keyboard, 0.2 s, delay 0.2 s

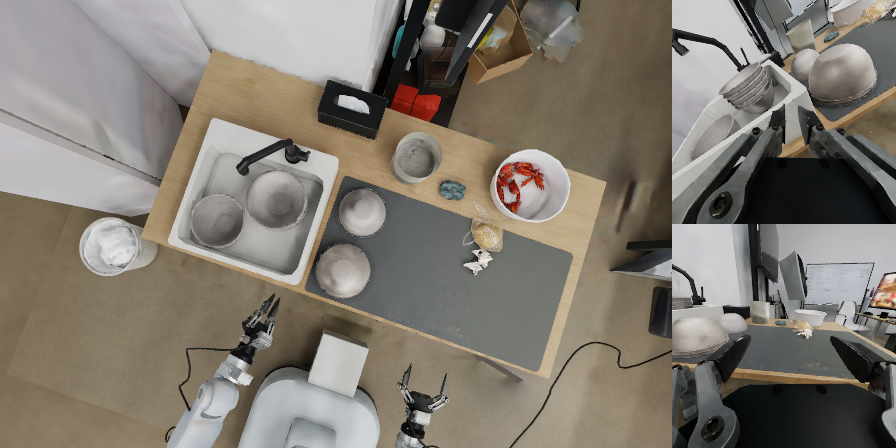R 276 1192 -320, 27 -3 96, 96 -5 -27, 101. L -169 1185 -121, 45 30 84, 69 48 -55, 19. Camera 1324, 1 100 8, 100 -1 0

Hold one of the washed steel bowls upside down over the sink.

L> a12 r14 w41 k1 e8 j13 x2
